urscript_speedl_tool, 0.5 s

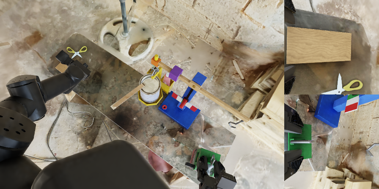R 295 855 22, 26 64 72, 94 1 -35, 35. L -391 993 497, -40 87 29, 58 0 81, 82. Camera 995, 0 93 36, 100 0 0

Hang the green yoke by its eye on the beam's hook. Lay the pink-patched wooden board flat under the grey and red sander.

speedl(in_tool([0.000, -0.001, 0.000, -0.01, -0.01, 0.00]), a=5) # right
rq_move(255) # right
speedl(in_tool([-0.001, 0.000, 0.000, 0.00, 0.00, 0.01]), a=5) # left
rq_move(138) # left
